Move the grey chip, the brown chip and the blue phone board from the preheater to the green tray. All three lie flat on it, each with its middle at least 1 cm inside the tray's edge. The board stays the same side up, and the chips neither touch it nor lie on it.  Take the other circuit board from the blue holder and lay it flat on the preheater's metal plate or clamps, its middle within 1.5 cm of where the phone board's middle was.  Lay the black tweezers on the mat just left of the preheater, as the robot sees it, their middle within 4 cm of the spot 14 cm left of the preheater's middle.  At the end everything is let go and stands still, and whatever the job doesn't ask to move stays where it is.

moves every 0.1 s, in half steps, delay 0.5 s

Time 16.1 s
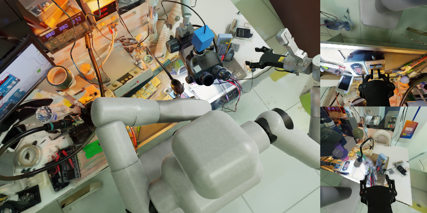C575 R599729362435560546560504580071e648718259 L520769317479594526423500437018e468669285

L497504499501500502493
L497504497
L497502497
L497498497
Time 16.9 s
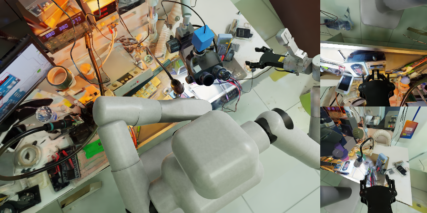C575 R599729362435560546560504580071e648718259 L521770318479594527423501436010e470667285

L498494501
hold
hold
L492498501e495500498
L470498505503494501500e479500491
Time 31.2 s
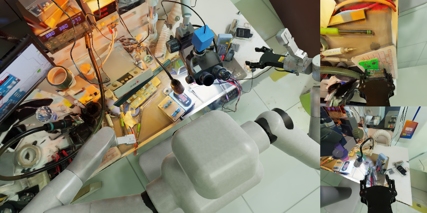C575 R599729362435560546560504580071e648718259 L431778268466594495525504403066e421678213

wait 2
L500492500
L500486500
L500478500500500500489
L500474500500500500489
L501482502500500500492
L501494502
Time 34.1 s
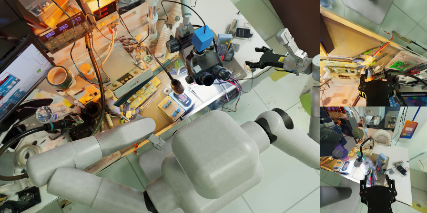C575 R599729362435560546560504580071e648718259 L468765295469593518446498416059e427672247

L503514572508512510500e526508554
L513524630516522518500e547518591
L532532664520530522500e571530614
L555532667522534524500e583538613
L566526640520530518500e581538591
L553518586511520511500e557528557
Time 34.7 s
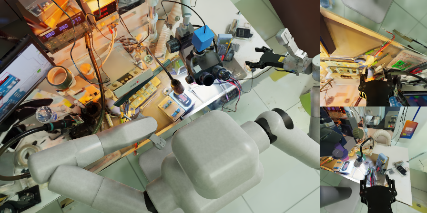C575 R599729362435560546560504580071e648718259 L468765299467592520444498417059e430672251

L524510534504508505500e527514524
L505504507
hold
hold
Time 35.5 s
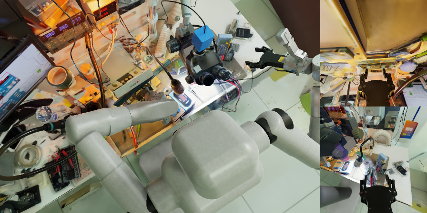C575 R599729362435560546560504580071e648718259 L480772339461579547423500436059e448680276

L493508503e520472512
L490502508
L491504506
L495504504
L498506501e514488508
L498506501e514486508
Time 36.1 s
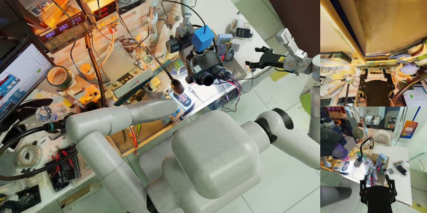C575 R599729362435560546560504580071e648718259 L480774340461579547423500436059e449679276

L496500501
L497500499500498500460
L499502498500498500460
L501502497498500501460
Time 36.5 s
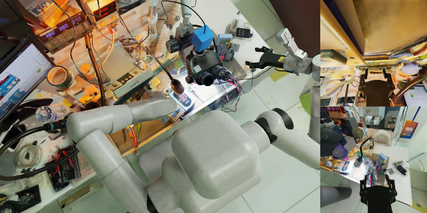C575 R599729362435560546560504580071e648718259 L479775341461579547423501436059e450677277

L501502497498500501460
L501496497500500500460
L501492497
L500490500
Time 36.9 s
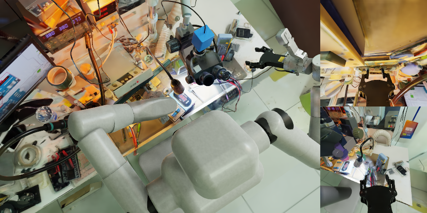C575 R599729362435560546560504580071e648718259 L478775341460579548424500436049e451675278

L497486503e506480500
L499482503e506478500
L500480506
L503486503
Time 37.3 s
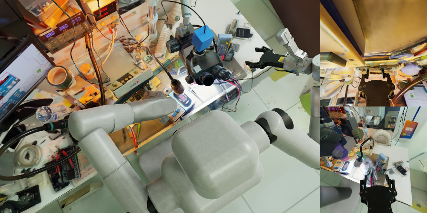C575 R599729362435560546560504580071e648718259 L479775340460579547423500436049e452675278

L504488500
L506490498
L506492498
L506494498
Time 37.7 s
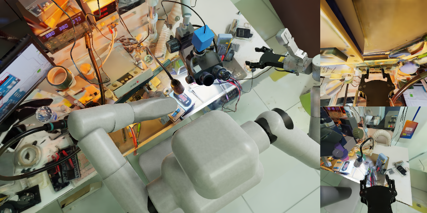C575 R599729362435560546560504580071e648718259 L478773340460579547424500436049e452672278

L504496499
Le507490502
L501496502e507490502
L499496503
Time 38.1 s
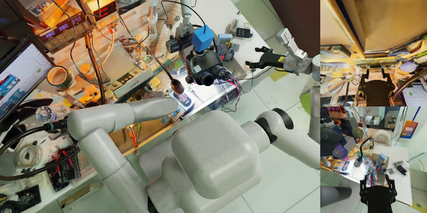C575 R599729362435560546560504580071e648718259 L479772340460579547424500436049e452672278

hold
hold
hold
L507494506503508501490e502492499
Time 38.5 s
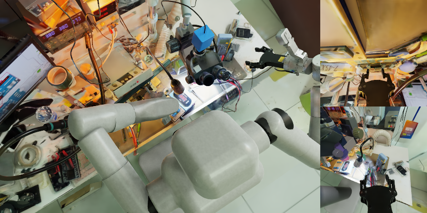C575 R599729362435560546560504580071e648718259 L480771339460579547424500435049e453671278

L531484518507530502490e505478496
L561472523512558504490e508460493
L590466510514578508490e513446489
L611472476507590508490e518436484
L618486434498594507490e521432481
L603500397492590507490e522434479
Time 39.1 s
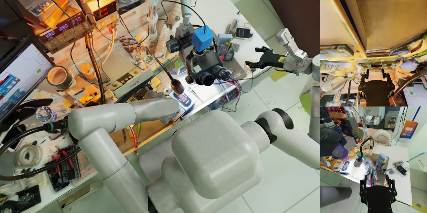C575 R599729362435560546560504580071e648718259 L482770341463578551420501440049e454669278

L581510378488578507490e522442479
L550512386485558506490e518454480
L524508424489534504490e512470487
L505502470495512504490e504488494
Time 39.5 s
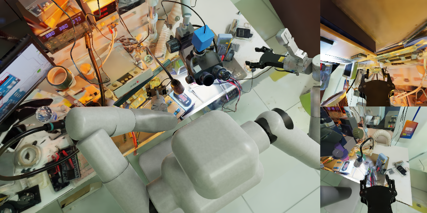C575 R599729362435560546560504580071e648718259 L503764340498572569400501496049e456659275

L500502494
hold
hold
hold
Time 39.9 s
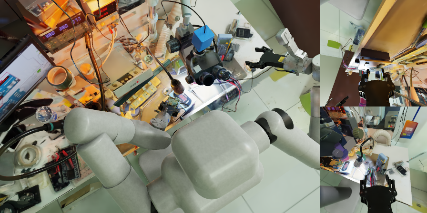C575 R599729362435560546560504580071e648718259 L519766317529578555412500547049e459648271

R500500500500500500492 L497502499
R500500500500500500492 L497506497
R500500500500500500494e512476491 L494508496e461528494
Re515468490 L496506495e449536490
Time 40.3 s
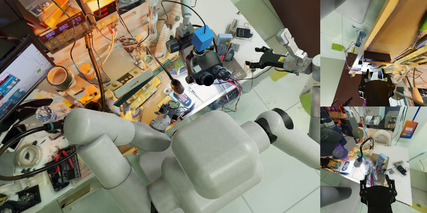C575 R599729362435560546560504580071e648718258 L519766316529579554412500548049e460647271

R503506497499500496491 L499506498
R500500500500500500492 L502506499
R498498501501500502495 Le467530492
R499498503501500502491e512472491 L500502500500500500514e458536486
R501500502500500500491e513468490 L502500499499498496513
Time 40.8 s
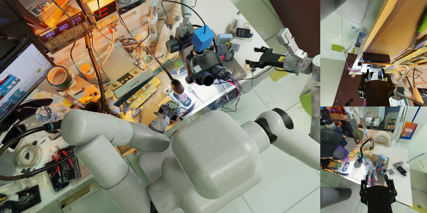C575 R599729362435560546560504580063e648716258 L518767316528579554412499548049e456651270

R504504499499500498486 L500500500499498498511
R500498500500500500490 Le490508495
R500498500500500500494 Le492508497
hold
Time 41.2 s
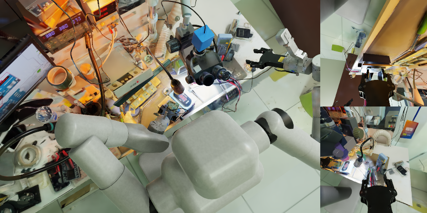C575 R599729362435560547560504580054e649715257 L518768315529579554412499548049e451655270

hold
hold
hold
R500500500500500500492 L500496500
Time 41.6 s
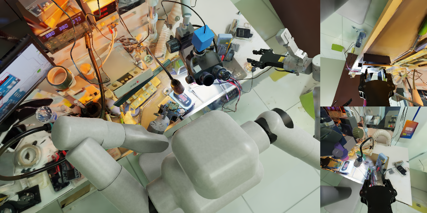C575 R599729362435561546560504580039e650712256 L519768315529579554412500547060e448658269

R500500500500500500492 L500494500
R500500500500500500494 L500494500e476518488
L500494500e470524484
R500500500500500500491 L504494499
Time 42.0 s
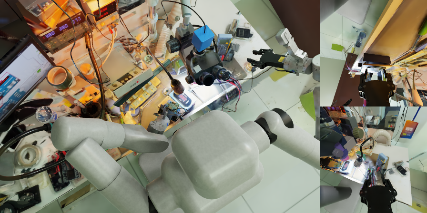C575 R599729362435561546560504580039e651711256 L518768315529579554412500547060e447658268

R500500500500500500492e507484495 L504494499
R500500500500500500495e507480495 L501494497e480516488
R501504497 L499492498e476520484
L501494497
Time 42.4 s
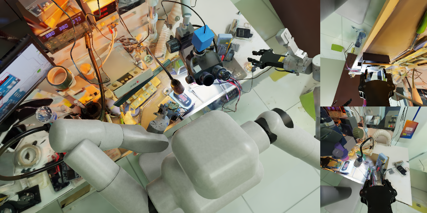C575 R599729362435561546560504580031e651711256 L518767316529579554412499547060e445659267

L501494497
hold
Le491510495
Le491510495
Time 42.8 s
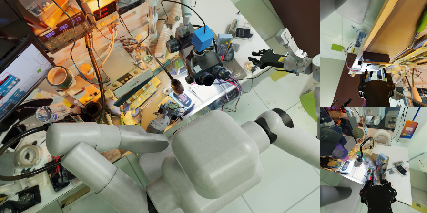C575 R599729362435561546560503580023e651709256 L518766316529579554412499547060e442662265

hold
hold
hold
hold
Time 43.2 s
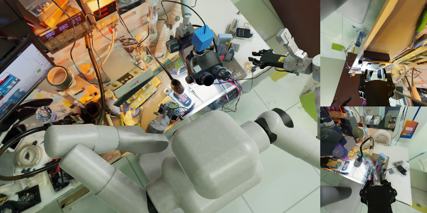C575 R599729362435561546560504580023e651709256 L518765315529579554412500547060e440663264

L490498506502494499500e493504494
L455492522501474497500e481506479
L409484536500448494500e467506459
L366478536498424490500e457508440
L331480517494408490500e451510425
L312486486488398492500e450514412
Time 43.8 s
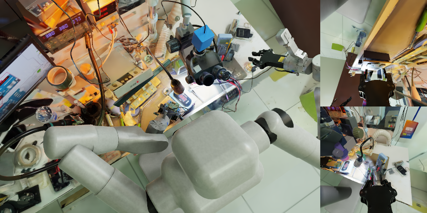C575 R599729362435561546560504580023e652709256 L518765315529579554412500547060e439664263

L313494447483396490500e454518406
L338504411478400487500e462520403
L370510388473408487500e471522410
L412510386475422486500e480520422
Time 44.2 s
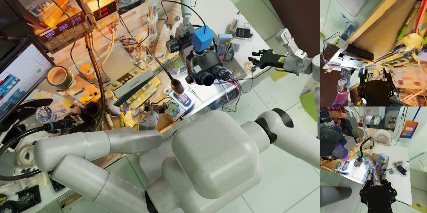C575 R599729362435561546560504580023e652709256 L491762321502580560400506496060e432666252

L446506405480442488500e488516438
L475502441488466492500e494510462
L492500480497488497500e498504484
hold
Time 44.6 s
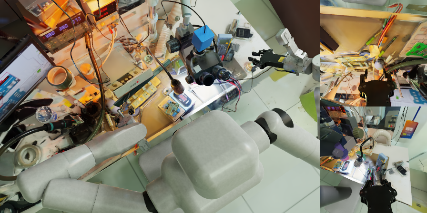C575 R599729362435561546560504580023e652709256 L460763306473588538424506435060e424669236

hold
hold
hold
R499506503e500502500
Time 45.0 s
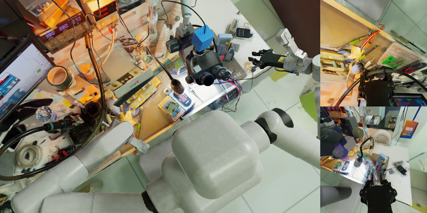C575 R599729362435561546560504580023e652709256 L450764290470594517452500412060e422672225

R497524503499502498500e499502496
R493552503498502494500e497500493
R487576499497502493500e496500489
R480594493497502493500e494500485
R471604486499502492500e493500481
R460610475500502494500e492500480
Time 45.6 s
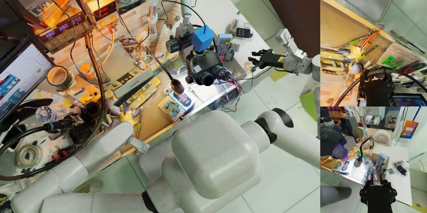C575 R599731363436561547561503579023e651709255 L450764289470594517452500412060e422672225

R449608462499502496500e491500478
R439604453499502498500e491498478
R429592444503500501500e489498478
R421578435502500506500e489496477
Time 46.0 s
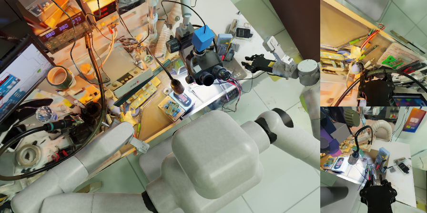C575 R596745363441564548562499578023e651709254 L450764289470594517452500412060e422672225

R416562430502502510500e489496477
R416544430503504512500e489496478
R421528430503506514500e489494478
R427512434501508514500e490494480
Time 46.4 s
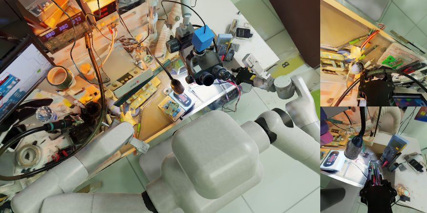C575 R586766357444565551563494577023e649708250 L450764289470594517452500412060e422672225

R438504441499508513500e491496482
R449498453501506513500e492496486
R463496465499504509500e494498490
R479498478500504504500e495498493
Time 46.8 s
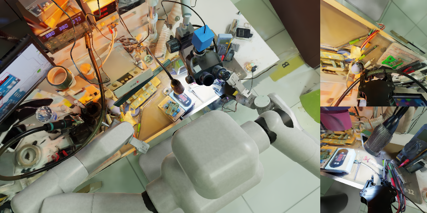C575 R568777343441558556566495575023e647708246 L450764289470594517452500412060e422672225

R490498491e499500496
R496500495
hold
hold
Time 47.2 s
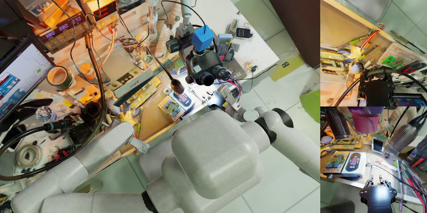C575 R558777335440553559570499572023e646707243 L450764289470594517452500412060e422672225

hold
R495508498
R490512497
R487514501
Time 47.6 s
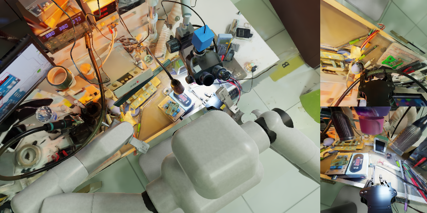C575 R556777333440552560571500571023e645707243 L450764289470594517452500412060e422672225

R487512501
R490510502
R493510503
R495510504
R496510506
R496510506
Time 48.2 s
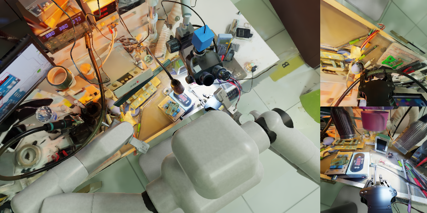C575 R554779332440552560571500571023e645709243 L450764289470594517452500412060e422672225

R497508503
R499506503
R499506503
R497506503
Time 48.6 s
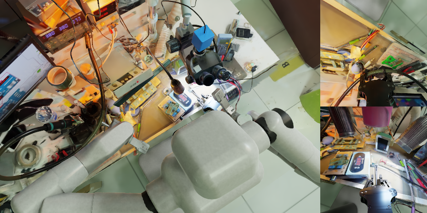C575 R553781333440552560571500571023e644711243 L450764289470594517452500412060e422672225

R499506503
R497504503501500502488
R497506503500500500488
R496504501500500500492
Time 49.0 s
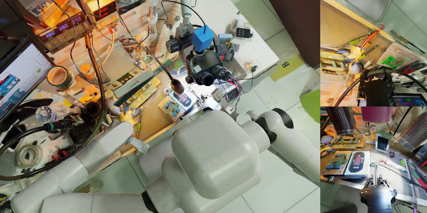C575 R553782333440552560571500571023e644712244 L450764289470594517452500412060e422672225

R496504501500500500487
R499504503500500500489
R499504503500500500495
hold
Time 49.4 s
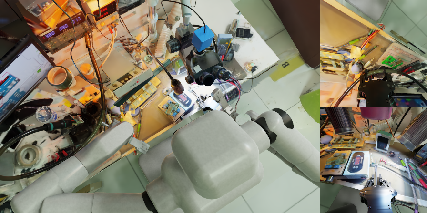C575 R553783334440552560571500571016e643713244 L450764289470594517452500412060e422672225

R500500500
R502496499
R502494499
R502494499
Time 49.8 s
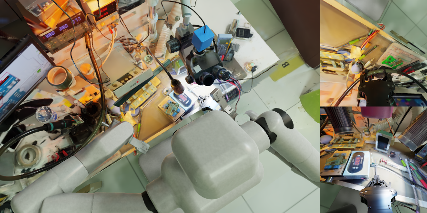C575 R552784334440552560571500571004e643714244 L450764289470594517452500412060e422672225

R501496497
hold
hold
hold
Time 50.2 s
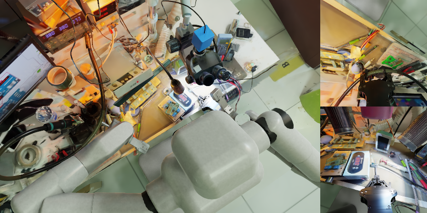C575 R552783334440552560571500571004e643714244 L450764289470594517452500412060e422672225

hold
R510498492e505486496
R527496475e512460487
R532496468e513452484
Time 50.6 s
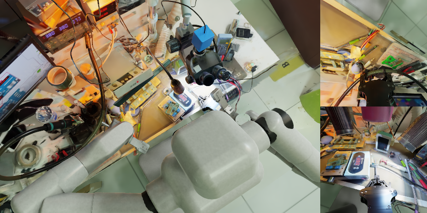C575 R552782334440552560571500571004e644712244 L450764289470594517452500412060e422672225

R521502477e507470491
R507502491
hold
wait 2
R479466517509496505497e504506511
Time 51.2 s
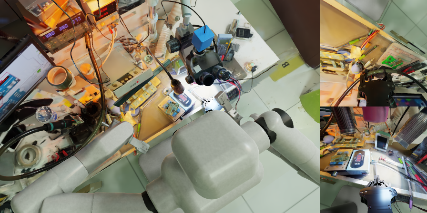C575 R556782330440552561571500570004e645707242 L450764289470594517452500412060e422672225

R443402546528494517497e509518529
R435382553535494518497e511522532
R462434524519494510497e505514517
R489482504
hold
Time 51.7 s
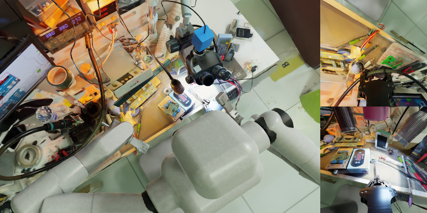C575 R556780330439551561570500571004e646707243 L450764289470594517452500412060e422672225

hold
hold
R494500500e499506503
R474500495497496503497e497516510
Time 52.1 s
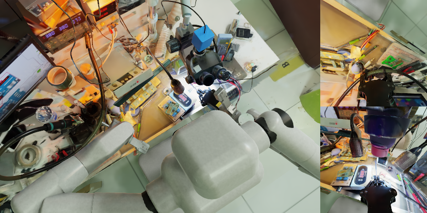C575 R548765336433536565568494573004e647709246 L450764289470594517452500412060e422672225

R448500488495488504497e495532521
R425498480496482506497e492546533
R405494473496476506497e490558545
R393494463495470504497e484566558
R384486456499466503497e480570568
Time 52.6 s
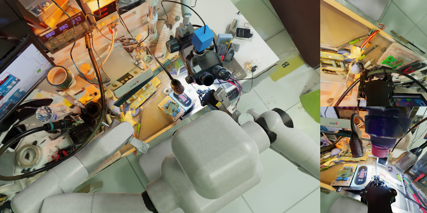C575 R547765336433536565568495573004e647710247 L450764289470594517452500412060e422672225

R382484445500462500497e474570581
R386484435503458497497e469566592
R399486430508456493497e466558599
R414492429510456487497e464548605
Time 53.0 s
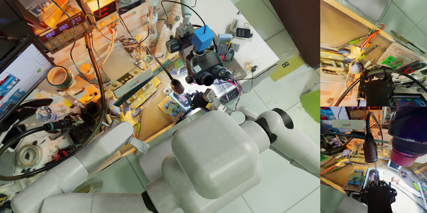C575 R528766329422537550554501584004e644721256 L450764289470594517452500412060e422672225

R432500432513456484497e461538608
R452508439516458481497e460526606
R472520451520462475497e459514604
R487526467522468474497e462504599
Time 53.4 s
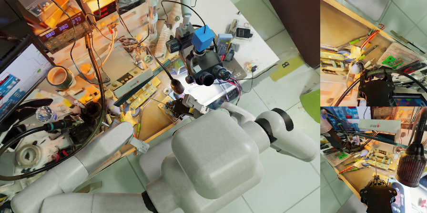C575 R507764315412541526528499596004e639732272 L450764289470594517452500412060e422672225

R499528481523472476497e465496591
R509530494521476477497e469488581
R514528503519482477497e473486569
R515524511518488480497e479486556
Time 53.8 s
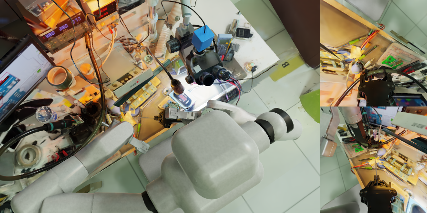C575 R497768301416554504497489599004e632738292 L450764289470594517452500412060e422672225

R513518512514490486497e486488540
R508510510510494492497e492490524
R505508507e497496510
R501504504
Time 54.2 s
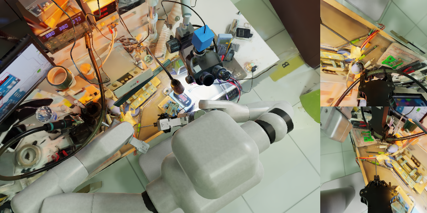C575 R499774297425566498479479596004e626738306 L450764289470594517452500412060e422672225

R503504501
R503504501
R501504502
R501504502
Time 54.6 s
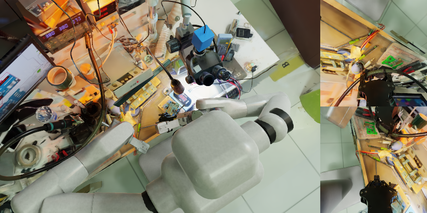C575 R501776299431572500472474592004e623736313 L450764289470594517452500412060e422672225

hold
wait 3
R500506500
R500512500
R499510498
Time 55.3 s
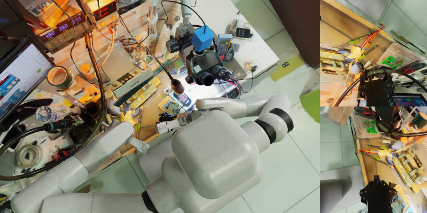C575 R501777299432573500472473592004e623736314 L450764289470594517452500412060e422672225

R501508497
R502508495
R502506495498500501514
R502504495498500501512
R501500497498500501513
R499498498500500500505
